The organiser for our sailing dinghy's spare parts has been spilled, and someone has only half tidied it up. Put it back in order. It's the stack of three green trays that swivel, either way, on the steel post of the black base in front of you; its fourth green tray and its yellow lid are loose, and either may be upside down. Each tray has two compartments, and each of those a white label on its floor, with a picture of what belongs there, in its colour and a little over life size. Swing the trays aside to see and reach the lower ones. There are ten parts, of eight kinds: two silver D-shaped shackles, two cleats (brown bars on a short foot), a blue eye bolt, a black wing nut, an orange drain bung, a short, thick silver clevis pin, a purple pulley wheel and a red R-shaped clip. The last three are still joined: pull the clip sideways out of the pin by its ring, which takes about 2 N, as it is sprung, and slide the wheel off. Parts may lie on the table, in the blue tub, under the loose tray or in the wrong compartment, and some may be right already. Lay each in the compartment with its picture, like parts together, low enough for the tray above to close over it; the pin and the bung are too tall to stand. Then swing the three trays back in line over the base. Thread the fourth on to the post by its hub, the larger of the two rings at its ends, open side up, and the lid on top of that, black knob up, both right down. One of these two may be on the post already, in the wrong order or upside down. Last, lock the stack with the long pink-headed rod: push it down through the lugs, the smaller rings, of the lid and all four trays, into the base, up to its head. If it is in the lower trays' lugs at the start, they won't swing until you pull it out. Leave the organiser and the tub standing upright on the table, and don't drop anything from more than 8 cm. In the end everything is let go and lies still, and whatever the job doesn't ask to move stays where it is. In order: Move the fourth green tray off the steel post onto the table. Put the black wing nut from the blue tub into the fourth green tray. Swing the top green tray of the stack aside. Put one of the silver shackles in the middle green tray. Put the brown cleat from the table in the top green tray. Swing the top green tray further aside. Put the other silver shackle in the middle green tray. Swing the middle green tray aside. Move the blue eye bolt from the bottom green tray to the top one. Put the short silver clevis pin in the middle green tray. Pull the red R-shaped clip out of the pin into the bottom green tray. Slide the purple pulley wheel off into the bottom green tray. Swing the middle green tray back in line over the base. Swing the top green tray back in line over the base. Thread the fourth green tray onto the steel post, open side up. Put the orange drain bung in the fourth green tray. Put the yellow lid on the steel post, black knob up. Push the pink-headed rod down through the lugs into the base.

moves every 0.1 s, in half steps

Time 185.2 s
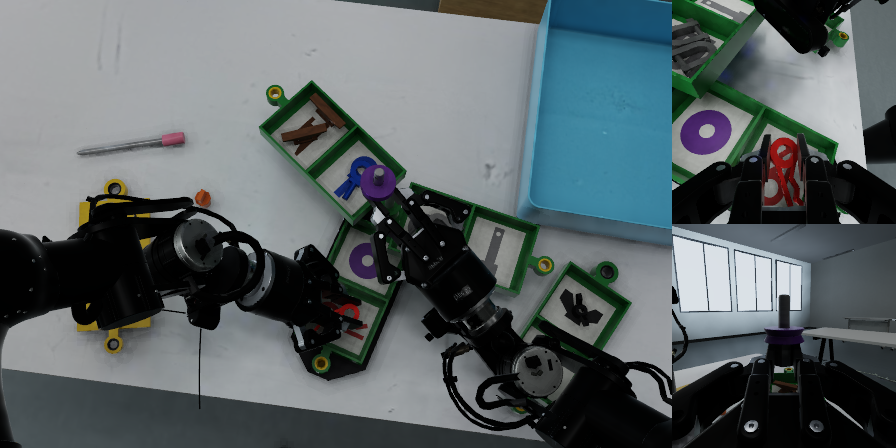C575 R512706318435481574575500566021e588678239 L509743286570570486499521598026e427649278

L505518495
L504514497
L502514498
L502516498
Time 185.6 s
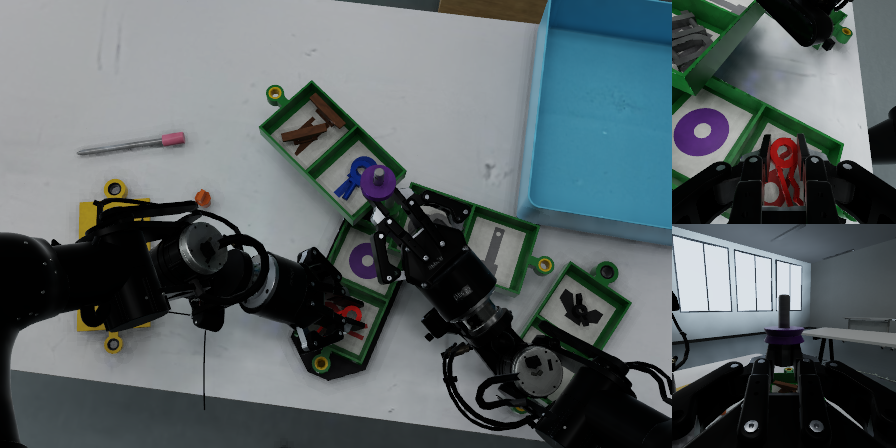C575 R512706318435481574575500566021e588678239 L510746286570570486499521598026e429651278

L504516497
L503512496
L501506496500502500514
L500504498500500500509
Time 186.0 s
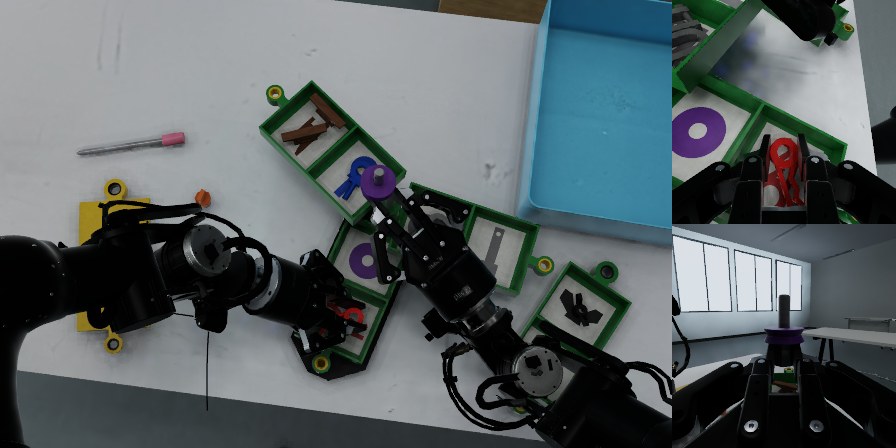C575 R512706318435481574575500566021e588678239 L510747286570570486499521598030e430653278

L498502500500500500507
hold
hold
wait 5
L488460504
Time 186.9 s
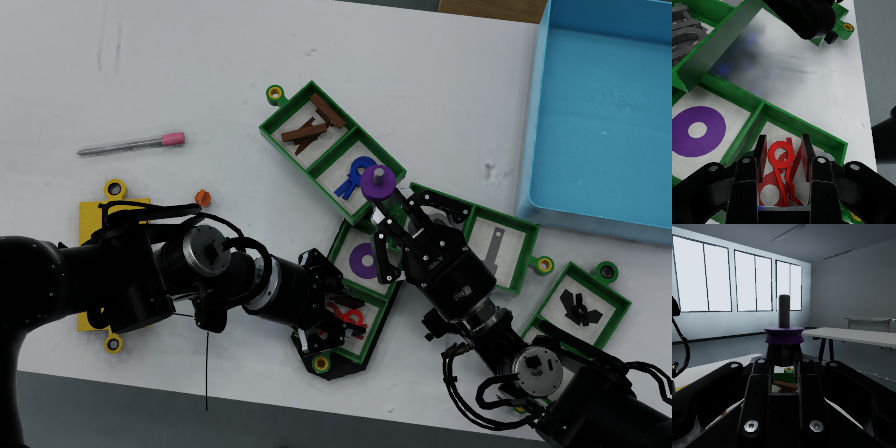C575 R512706318435481574575500566021e588678239 L509746285570570485500521598034e428651278

L479420509500498500500
L473402538506490499507
L469406555510486499507
L472410562512482498513
